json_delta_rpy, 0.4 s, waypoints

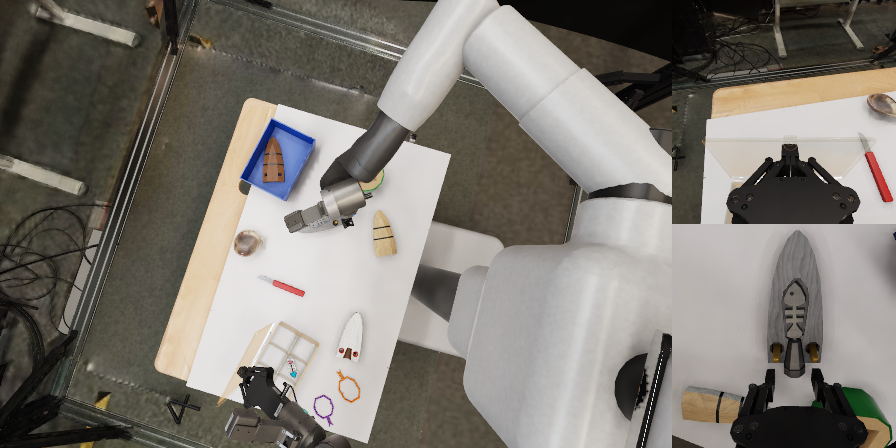R 336 -145 58, 0 0 -100, 58 -81 0, 40. L 463 261 180, 84 -21 -50, -24 -97 0, 0. Camera 325 -62 927, 2 -6 -100, -97 -25 -1

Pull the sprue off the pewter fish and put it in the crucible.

{"right": {"position": {"x": -0.1, "y": -1.8, "z": -13.0}, "rotation": {"roll": -0.1, "pitch": 0.0, "yaw": 0.0}, "grip": 0.48}, "left": {"position": {"x": 0.1, "y": 0.0, "z": 0.1}}}
